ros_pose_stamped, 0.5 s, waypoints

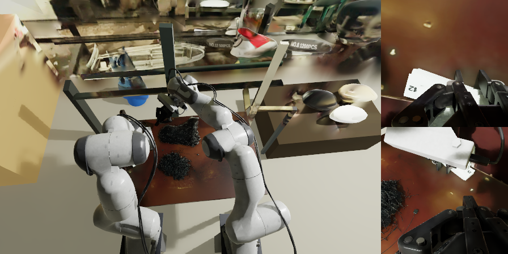R 556 213 139, -53 61 -60, 74 67 2, 2. L 404 331 13, -4 12 -99, -94 -33 0, 28. Camera -111 11 1247, 51 0 -86, 1 -100 1
right_pose: {position: {x: 0.5556, y: 0.2134, z: 0.1393}, orientation: {x: -0.358, y: -0.818, z: -0.192, w: 0.406}}
right_gripper: {position: 0.0020}
left_pose: {position: {x: 0.4041, y: 0.3315, z: 0.0132}, orientation: {x: -0.815, y: 0.577, z: 0.053, w: 0.036}}
left_gripper: {position: 0.0276}

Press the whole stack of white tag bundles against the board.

right_pose: {position: {x: 0.5546, y: 0.2482, z: 0.1191}, orientation: {x: -0.438, y: -0.765, z: -0.192, w: 0.432}}
right_gripper: {position: 0.0016}
left_pose: {position: {x: 0.3960, y: 0.3467, z: 0.0202}, orientation: {x: -0.737, y: 0.674, z: 0.039, w: 0.034}}
left_gripper: {position: 0.0282}
